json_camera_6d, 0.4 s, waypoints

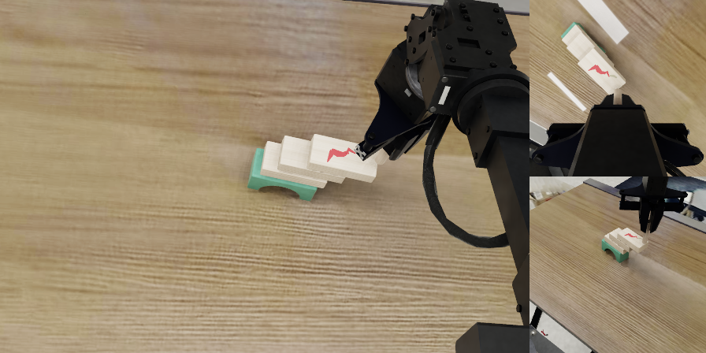R 104 -30 706, -17 39 90, 77 -52 37, 8. Camera 729, 16 -40 -90
{"arm": {"position": [0.104, -0.030, 0.706], "rotation": [-0.616, -0.758, 0.215, 0.769, -0.520, 0.370], "gripper": 0.008}}

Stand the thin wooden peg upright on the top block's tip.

{"arm": {"position": [0.101, -0.032, 0.708], "rotation": [-0.614, -0.761, 0.212, 0.772, -0.521, 0.365], "gripper": 0.000}}
